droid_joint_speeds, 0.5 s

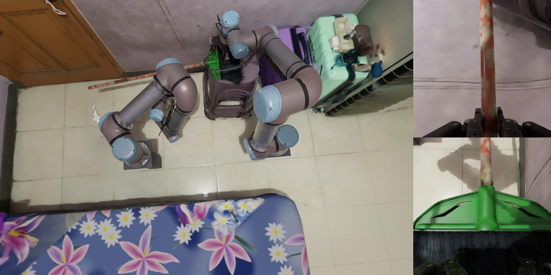R joints 103 -78 105 -117 -89 104, 493 -143 646, 0 1 -100, 100 0 0, 61. L joints 30 -21 136 -288 -45 -108, 494 197 542, 97 -23 -10, -15 -20 -97, 21. Camera -199 17 1824, 20 -2 -98, -8 -100 0

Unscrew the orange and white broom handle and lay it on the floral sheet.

[0.00, 0.01, 0.00, -0.01, 0.00, 0.00, 0.31, 0.37, -0.80, 0.31, 1.24, -0.76, -0.47, 1.00]
